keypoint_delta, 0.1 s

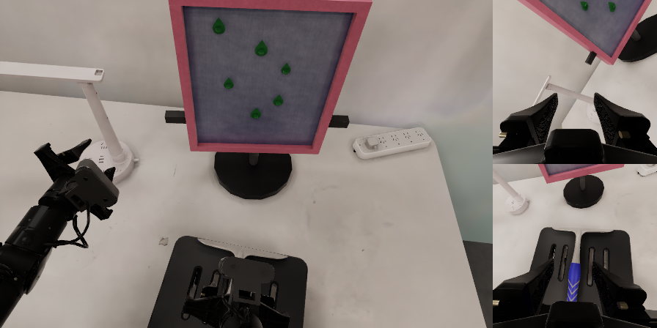R 4 619 163, -8 80 59, 98 18 -11, 67. L -257 525 379, 17 26 95, 47 83 -30, 63. Camera 805, 4 81 58, 100 -4 0

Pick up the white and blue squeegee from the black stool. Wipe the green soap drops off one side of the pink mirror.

R475510491523502508513494497 L506498535502493502525491497
